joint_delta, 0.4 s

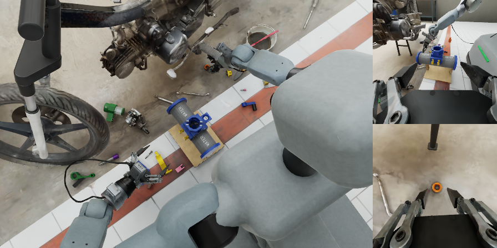R joints -40 67 -10 48 24 -27 -12, 546 -223 -11, 44 20 -88, 42 -91 1, 50. L joints 44 -4 52 -97 -48 -46 34, 238 224 299, 25 -91 -34, -96 -27 3, 101. Camera 48 229 1376, 21 -13 -97, -53 -84 0

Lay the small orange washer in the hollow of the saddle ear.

R516519494454495521494500 L502500498500500500500501
